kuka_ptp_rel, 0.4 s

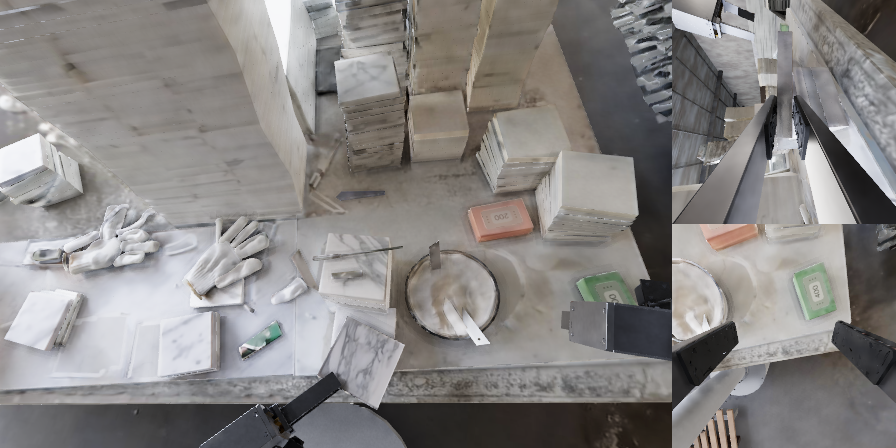R joints 120 -71 -82 -115 22 131 2, 392 -428 142, 26 1 -97, -2 -100 -1, 94. L joints -44 -110 129 -96 83 -14 52, 268 -67 82, 70 -70 -16, -12 11 -99, 14. Camera 248 -172 696, 41 20 -89, 16 -98 -15

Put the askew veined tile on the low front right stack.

L: PTP_REL {A1 0.76, A2 -0.19, A3 -0.64, A4 -0.64, A5 -0.69, A6 -1.64, A7 1.06}
L: GRIP(0.0)
